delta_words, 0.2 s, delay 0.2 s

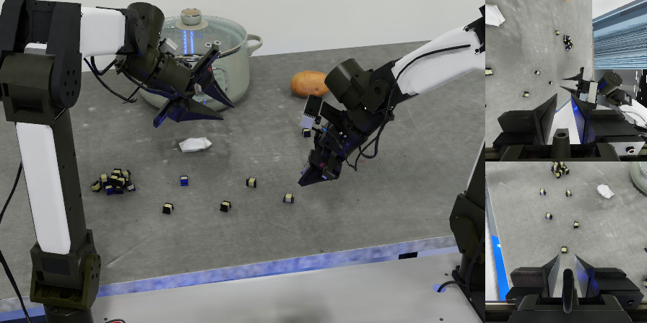R 108 696 1054, -56 82 14, 22 -2 98, 26. L -33 570 1062, 76 62 19, 63 -78 1, 26. Camera 748, 0 53 85, 100 0 0

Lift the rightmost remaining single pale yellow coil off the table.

R left 3 down 10 near 3 tipaway 0 open 1 L right 1 down 1 away 1 tipnear 6 ccw 3 tipleft 2 open 1
